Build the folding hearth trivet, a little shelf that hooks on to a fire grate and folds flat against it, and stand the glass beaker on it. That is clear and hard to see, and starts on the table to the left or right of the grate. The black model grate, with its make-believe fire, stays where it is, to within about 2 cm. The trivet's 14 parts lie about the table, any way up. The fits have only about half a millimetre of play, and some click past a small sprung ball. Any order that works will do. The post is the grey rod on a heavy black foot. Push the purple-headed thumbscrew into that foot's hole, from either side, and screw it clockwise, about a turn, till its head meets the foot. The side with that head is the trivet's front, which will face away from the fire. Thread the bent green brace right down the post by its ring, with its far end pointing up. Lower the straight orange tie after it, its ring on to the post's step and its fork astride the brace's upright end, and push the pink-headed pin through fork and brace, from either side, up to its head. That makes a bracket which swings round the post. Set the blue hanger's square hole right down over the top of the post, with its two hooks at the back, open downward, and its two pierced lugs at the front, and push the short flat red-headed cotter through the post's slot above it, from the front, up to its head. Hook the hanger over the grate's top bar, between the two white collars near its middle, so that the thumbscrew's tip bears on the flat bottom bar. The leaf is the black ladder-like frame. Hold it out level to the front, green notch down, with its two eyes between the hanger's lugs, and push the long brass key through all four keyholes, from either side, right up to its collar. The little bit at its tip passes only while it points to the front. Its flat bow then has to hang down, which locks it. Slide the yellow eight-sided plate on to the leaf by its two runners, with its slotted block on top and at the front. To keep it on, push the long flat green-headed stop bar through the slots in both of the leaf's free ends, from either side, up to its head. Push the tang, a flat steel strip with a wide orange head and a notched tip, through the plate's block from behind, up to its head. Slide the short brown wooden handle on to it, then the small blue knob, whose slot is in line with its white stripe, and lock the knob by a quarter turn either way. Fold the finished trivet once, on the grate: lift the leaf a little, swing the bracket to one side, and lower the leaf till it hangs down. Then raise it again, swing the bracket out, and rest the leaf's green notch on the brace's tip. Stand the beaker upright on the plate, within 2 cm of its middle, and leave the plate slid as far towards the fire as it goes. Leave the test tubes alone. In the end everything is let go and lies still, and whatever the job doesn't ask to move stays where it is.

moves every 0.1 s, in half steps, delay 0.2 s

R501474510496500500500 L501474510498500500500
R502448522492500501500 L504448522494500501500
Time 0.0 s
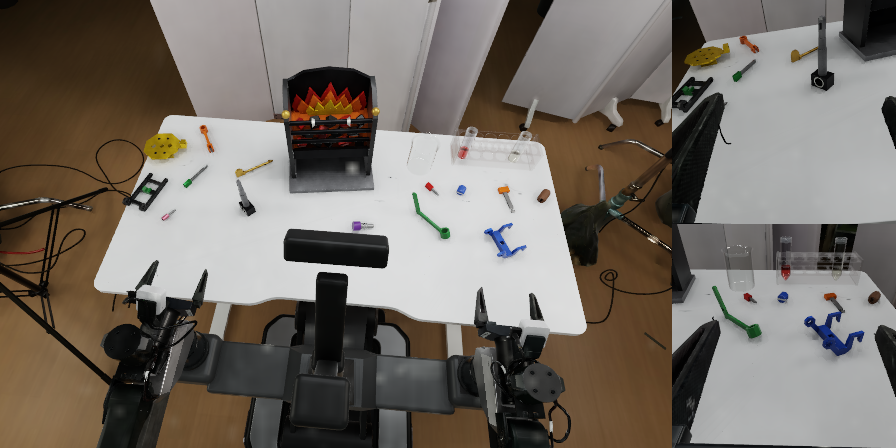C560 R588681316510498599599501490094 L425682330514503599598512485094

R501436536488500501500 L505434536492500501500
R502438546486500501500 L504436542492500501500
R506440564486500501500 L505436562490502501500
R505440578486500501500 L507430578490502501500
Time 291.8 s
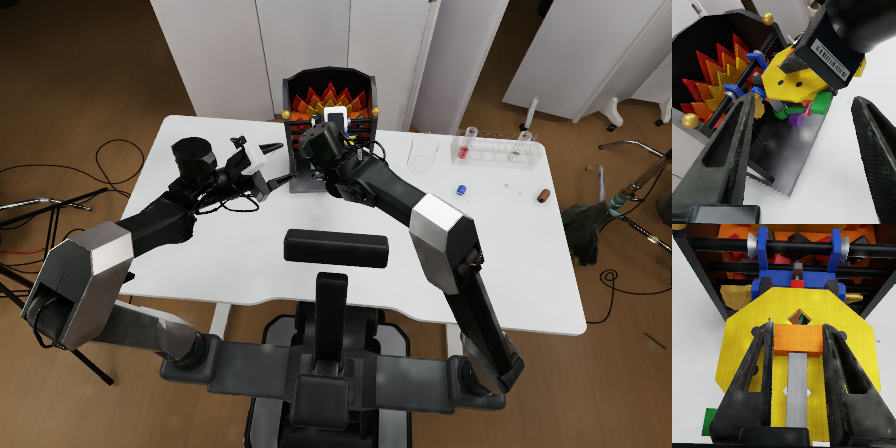C560 R502660393493549587600499508028 L481648372580518557547537420058

R501496494
hold
R502496500
hold
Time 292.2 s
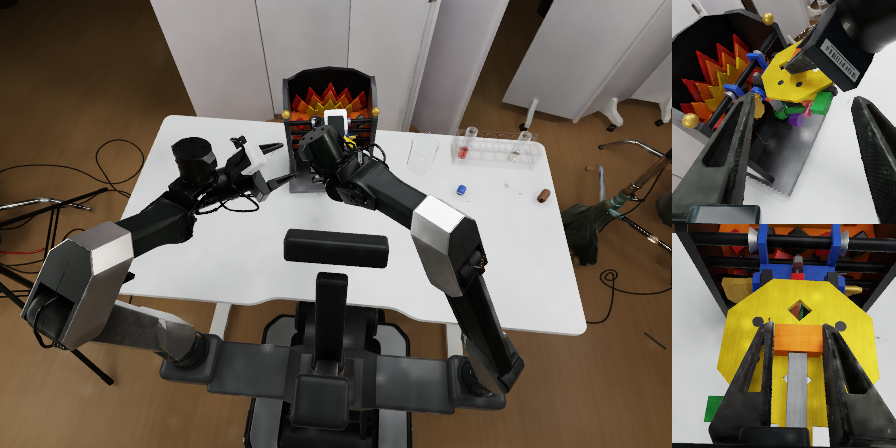C560 R502659391493549587600499508028 L481648372580518557547537420058

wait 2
R501498488
R502498476500502502490
R501498466
R501498464498500500490
R501498466
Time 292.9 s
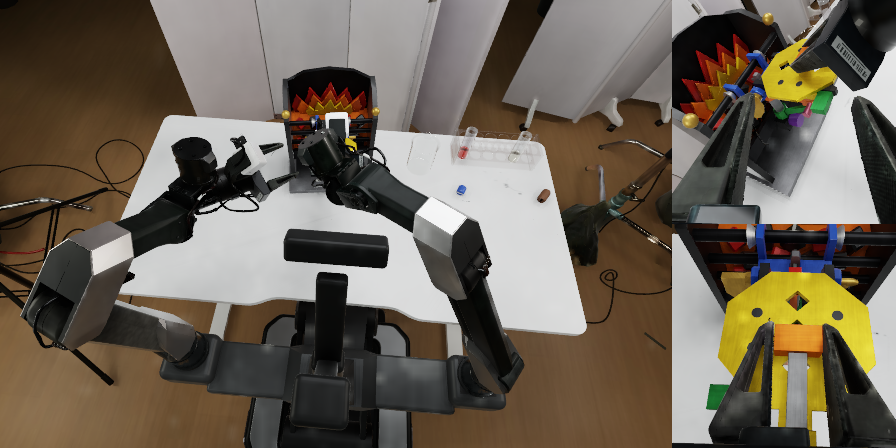C560 R503659387494549587600500507028 L481648372580518557547537420058

R502500472
R502500478498500498490
R502498482
R501500484
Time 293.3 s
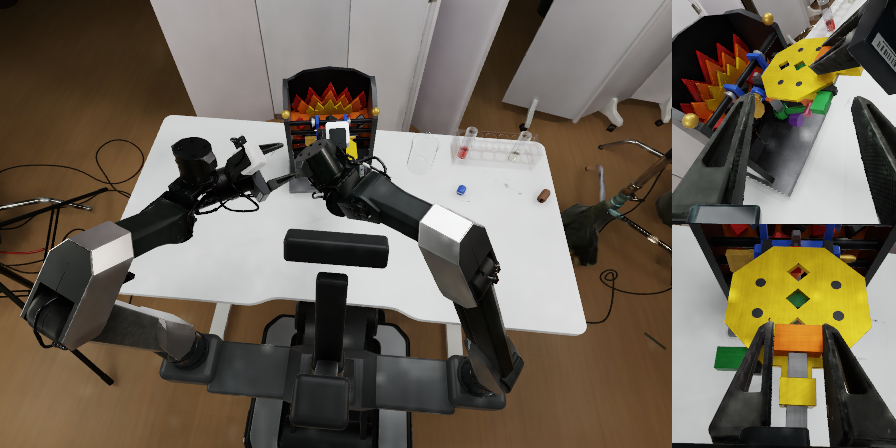C560 R503659382494550586600500506028 L481648372580518557547537420058

R499500484
R501500484
R501498484
R501498490
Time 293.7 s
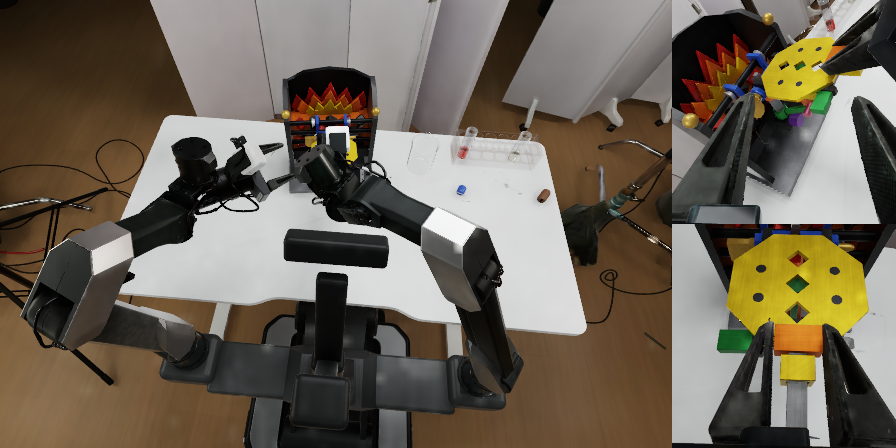C560 R503659379495550586600500506028 L481648372580518557547537420058

R499498492
R499498492
R499498492
R499496492
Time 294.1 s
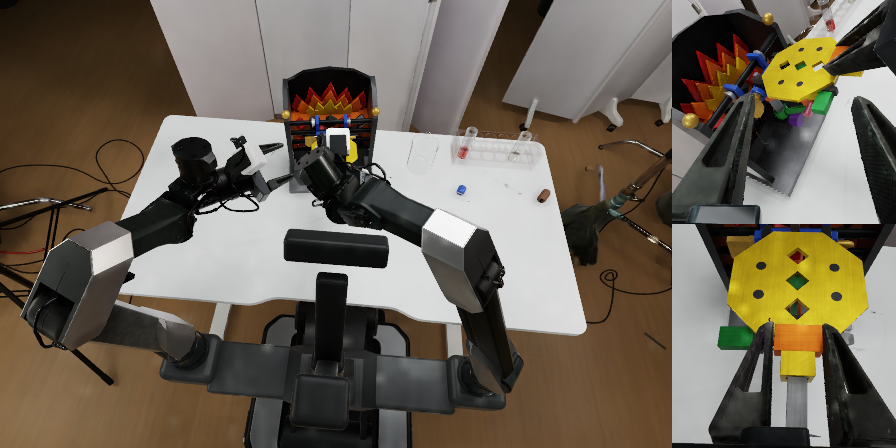C560 R503659379495550587600500506028 L481648372580518557547537420058

R499498492
R499498492
R499496494
R499498494
R499498494
R499498494
R499496494
R499498494
R502500498 L507508507494506499490
R502504504500500498490 L515516515488512497490
R502502504500500498517 L524524524480518498475
R502502502500500498517 L529530530476522498480
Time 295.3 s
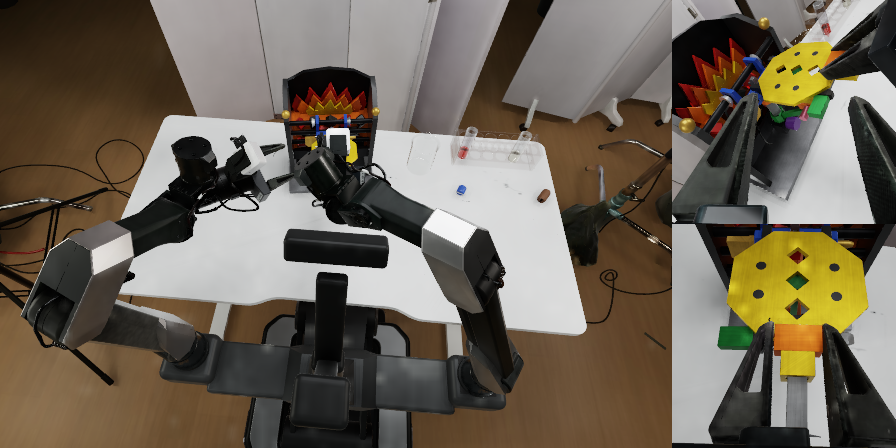C560 R503659379495550587600500506028 L483647372583518552544535417049

R502486478500500500514 L529526532476524496470
R502472456500500502500 L529526534476524496480
R528474471500504502500 L527526532478522498480
R556480503502510502500 L527524530480520498489
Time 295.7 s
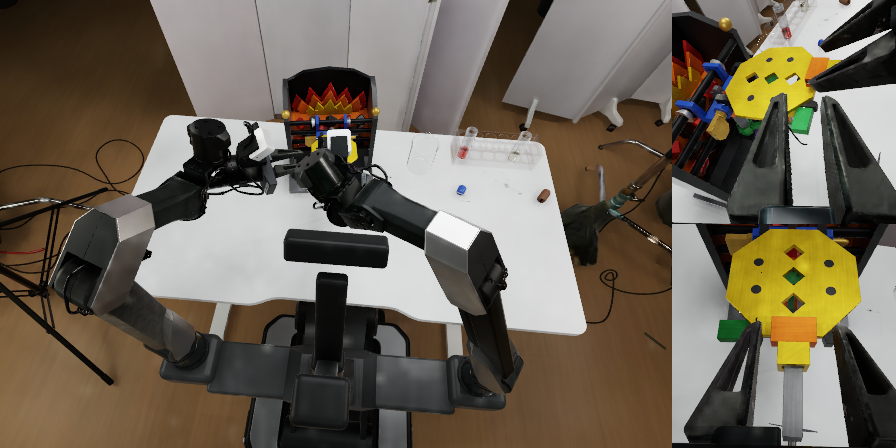C560 R504657374495550586600500506043 L489652376592523533528520406011

R560494519500512500500 L520518522486514497500
R563508527500512498500 L516518521486512497500
R567512530500512500500 L518518519486514497500
R579514535498516500500 L518516522486516497500
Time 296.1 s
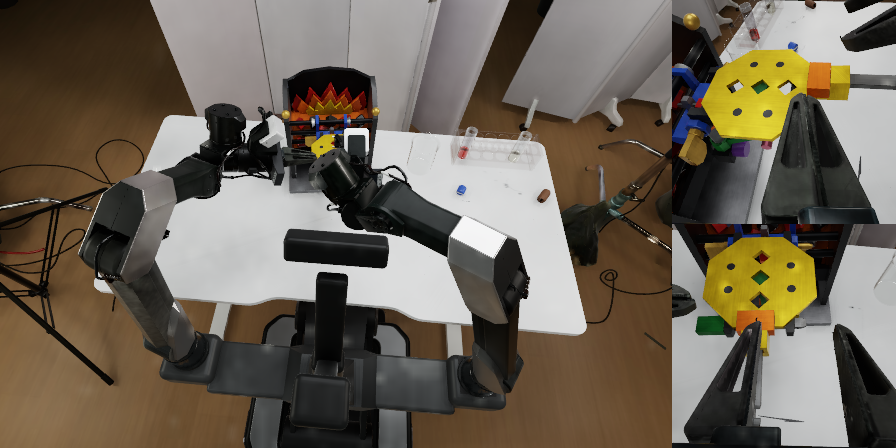C560 R513653374499548587600501501043 L494655379595524519517509402000

R552510525498510500500 L512514517490510499500
R550514526500510500500 L507512515492506501500
R559520529500512500500 L509510511492508499500
R575524535500516500500 L511508513492510499500
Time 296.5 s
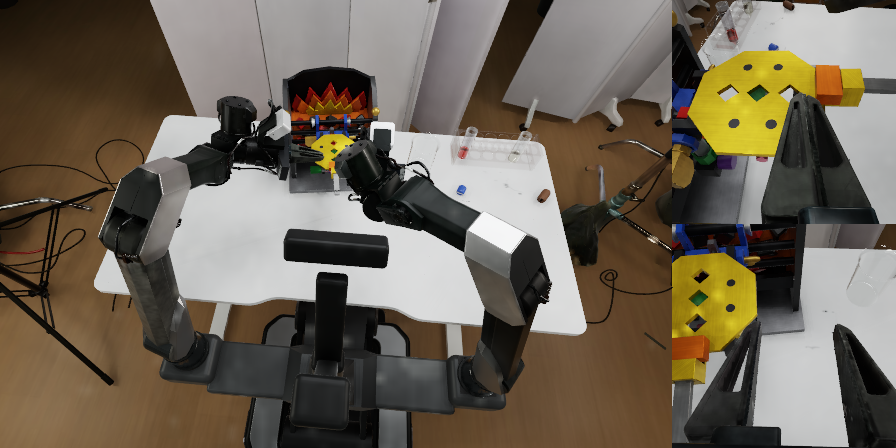C560 R526654379505548588600502493043 L497658382597524508508501400000

R550518526500510500500 L507512511494506501500
R548522526498510500500 L501508508
R557528533498512500500
R574534540500516498500
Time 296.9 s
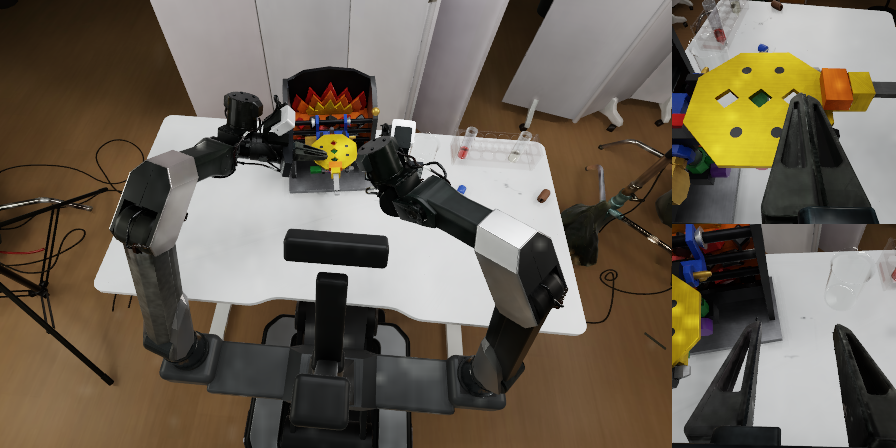C560 R534656383510547587599503487043 L499659383597524504504498400000

R550526526500510498500
R548528526498510500500
R557530531500512500500
R574538538500514500500
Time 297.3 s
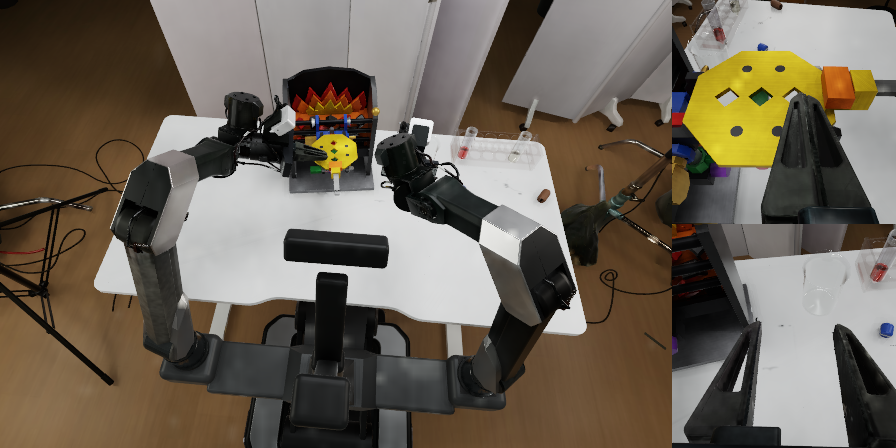C560 R545660388517547587598503479043 L498659384597524504504498400000

R550532526498510500500
R548532524498510500500
R553538529500510500500
R569548534498514498500
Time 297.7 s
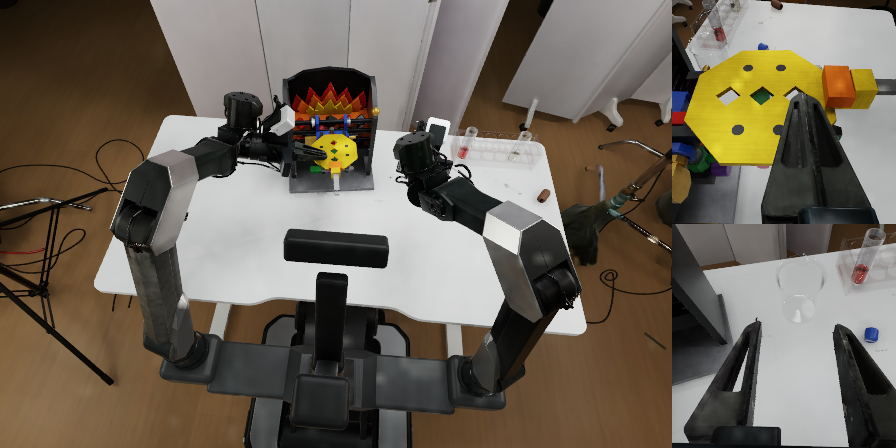C560 R554664392521546586596505474043 L498659384597524504504498400000

R550538524496510498500
R550540524496508498495
R559542527500510498495
R573550532500514498500
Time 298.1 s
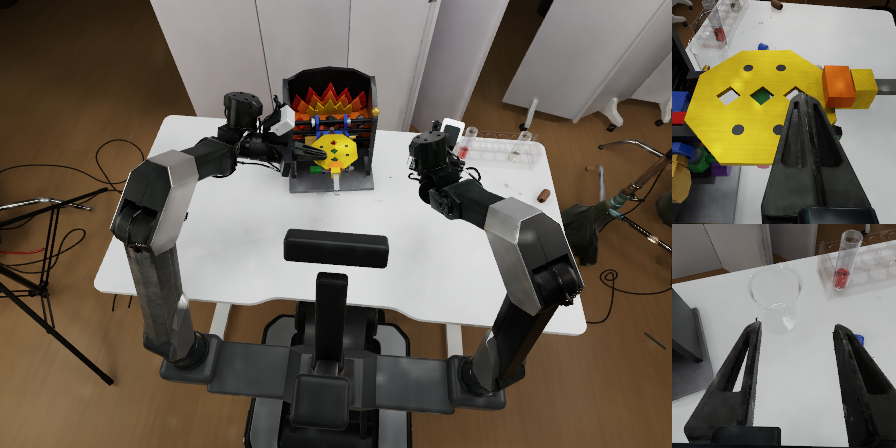C560 R563669396526545586595505469041 L498659384597524504504498400000

R550542522496508498500
R550540520496508498500
R560542521500510500500
R574550524500512500500
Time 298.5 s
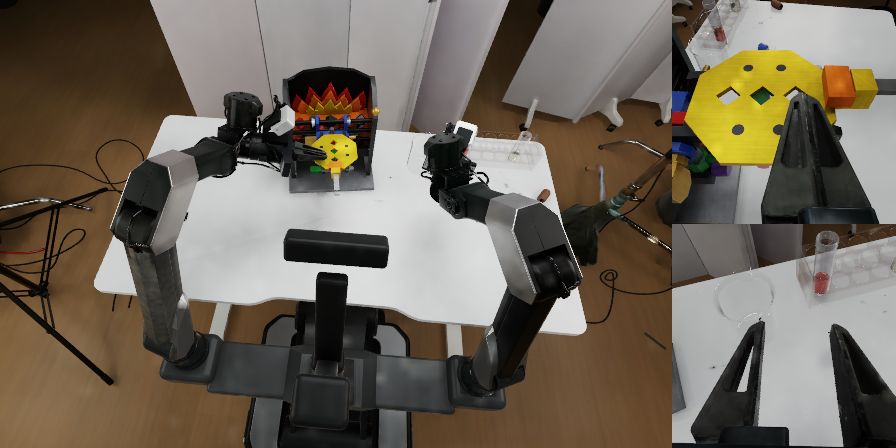C560 R573674400531544584593504464038 L498659384597524504504498400000

R554546515496508498500
R551542514496508498500
R560542517498508498500
R576550517500512498500
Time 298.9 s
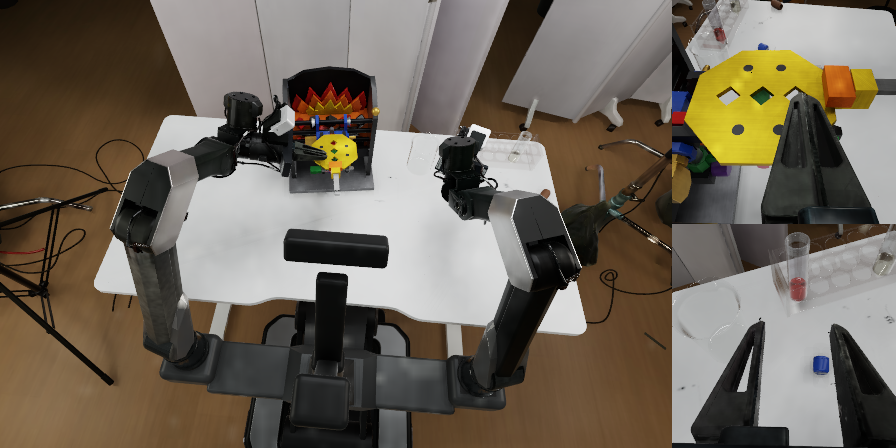C560 R582680403535543583591505459038 L498659384597524504504498400000

R553544509498508498500
R551544508496508500500
R561546509498508500500
R577550509500510498500
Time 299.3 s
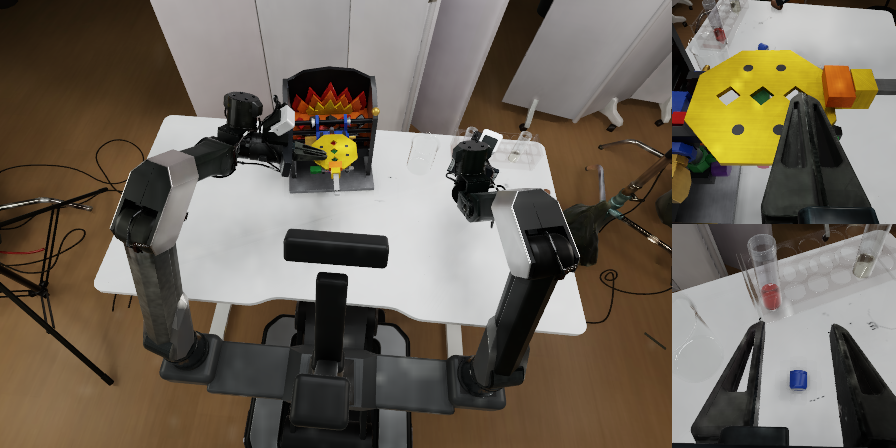C560 R592686406539542582589505455038 L498659384597524504504498400000

R554546503496508498500
R552544501496508498500
R562544502500508498500
R578552499500510498500
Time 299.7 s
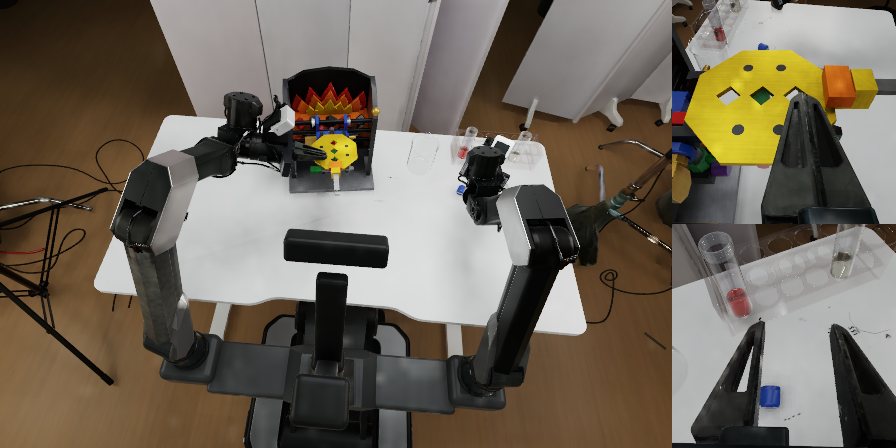C560 R602691407544541580587504451038 L498659384597524504504498400000

R556548497496508498500
R552546493496508498500
R560546493500508498500
R576552491500510498500
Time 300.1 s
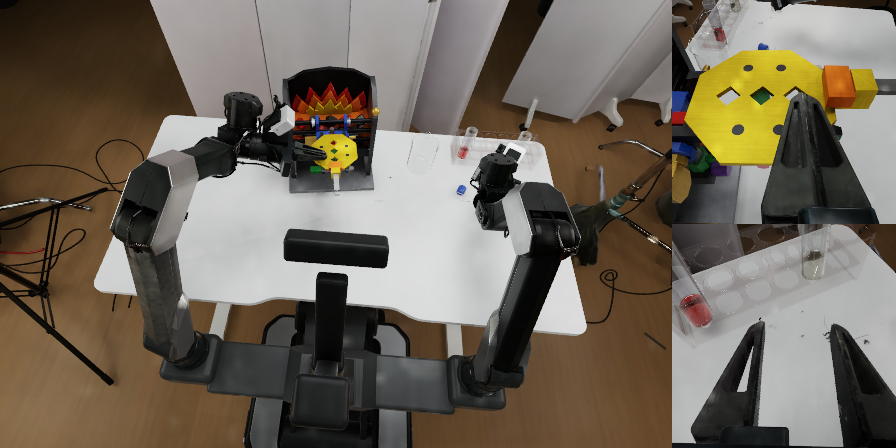C560 R613698407548538579584504446038 L498659384597524504504498400000

R555548491496508500500
R553544487496506500500
R561546485500506498500
R576552479500510496500
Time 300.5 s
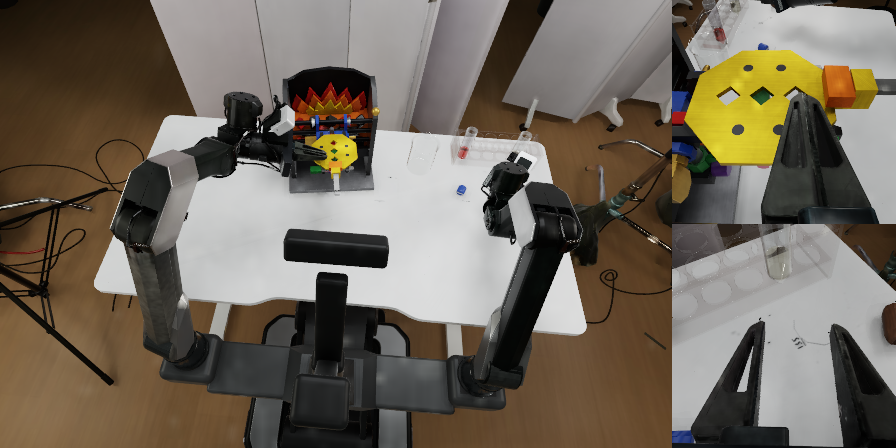C560 R622704406551538577583503444038 L498659384597524504504498400000

R553550483496508498500
R548546480496508498500
R552542479498506498500
R558544477498508498500
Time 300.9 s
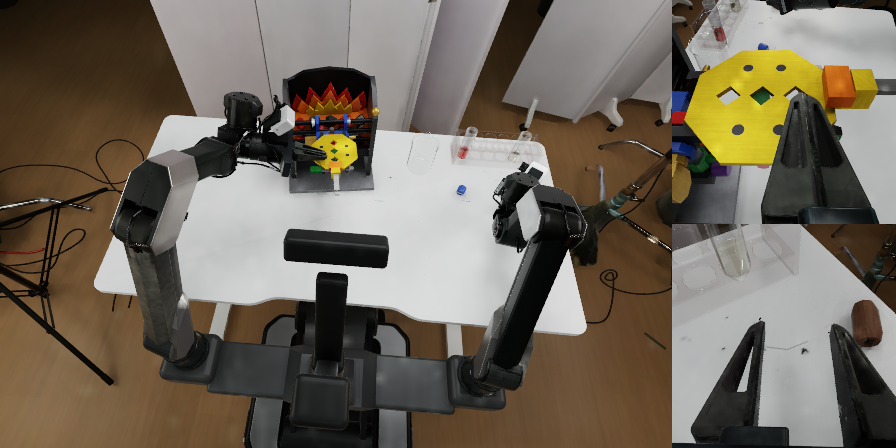C560 R633710403556535575580502440038 L498659384597524504504498400000

R552546475496508498500
R531532483
R525526486
R523524488500504500500
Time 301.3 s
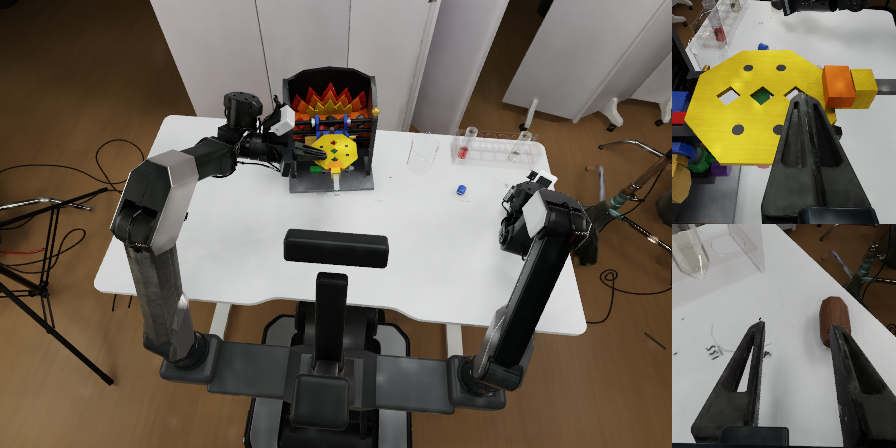C560 R640714400559534573578501437038 L498659384597524504504498400000

R527528484
R523528486
R521524486
R519520488498502498500
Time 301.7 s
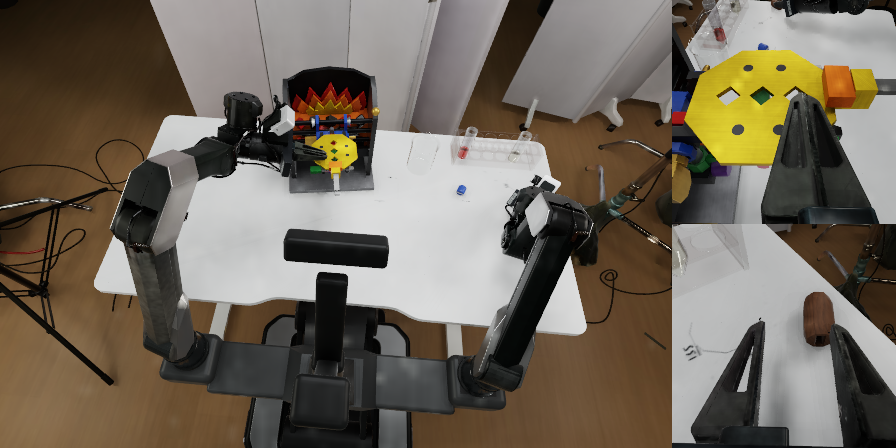C560 R643716399560534573577501436038 L498659384597524504504498400000

R519522488
R519524486
R515520489496504500500
R511516491
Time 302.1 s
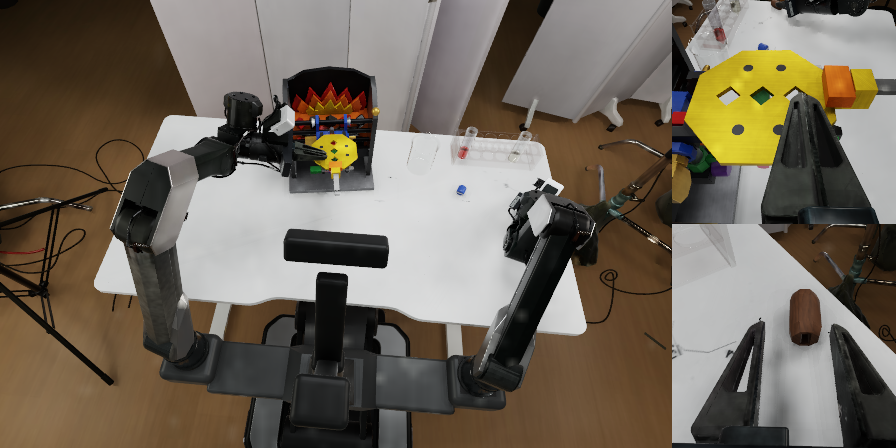C560 R645718397561533573577500436038 L498659384597524504504498400000

R508512495
R506512497
R506512495
R506510495
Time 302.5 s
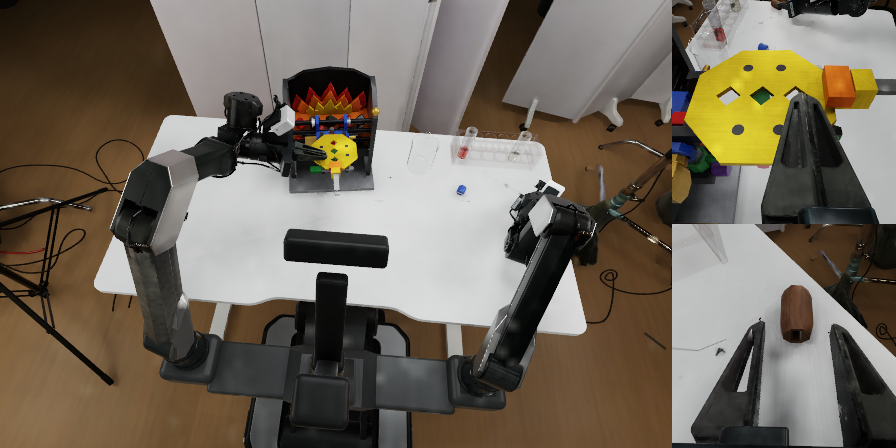C560 R646718397561533572576500435038 L498659384597524504504498400000

R504506498
hold
hold
hold
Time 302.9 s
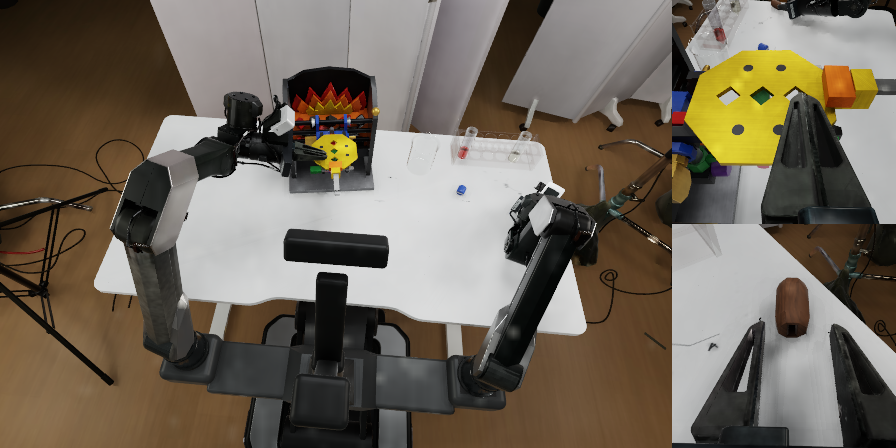C560 R646720396561534571576499435038 L498659384597524504504498400000

hold
R507504509500498502500
R510510517
R514510519500498502500
R509508515
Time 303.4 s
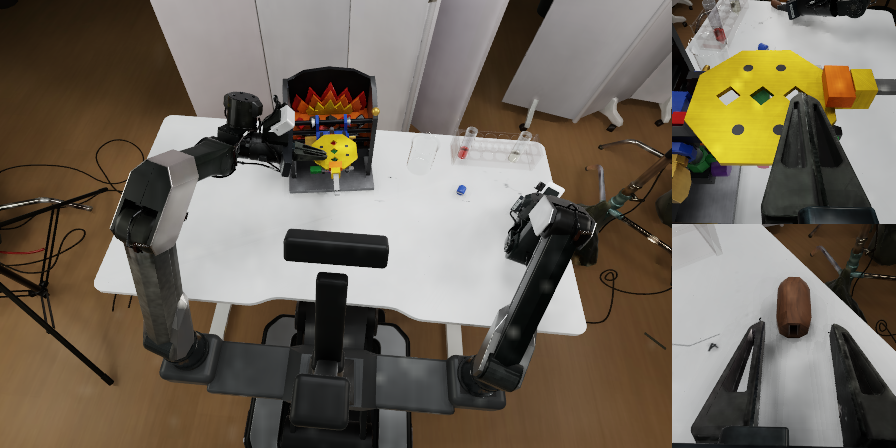C560 R647721398560535572577500436038 L498659384597524504504498400000

R509504513
R509504513
R509506513
R511506511
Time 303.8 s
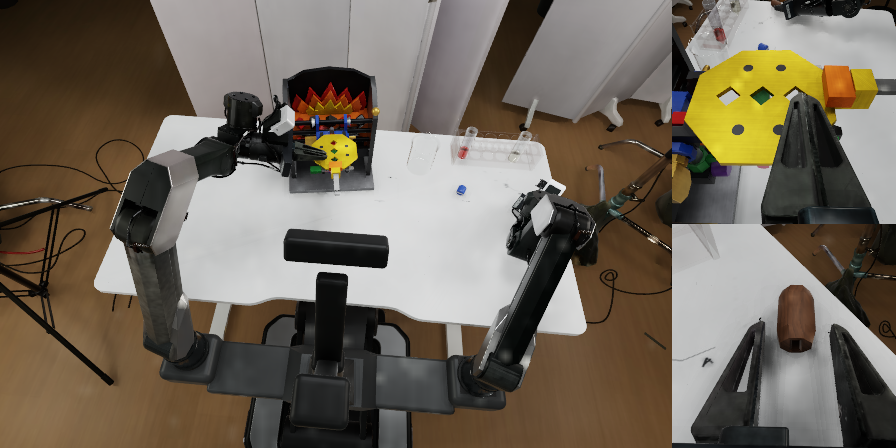C560 R649722401560535572577500436038 L498659384597524504504498400000

R509504509
R505502506
hold
R500500502500500500462
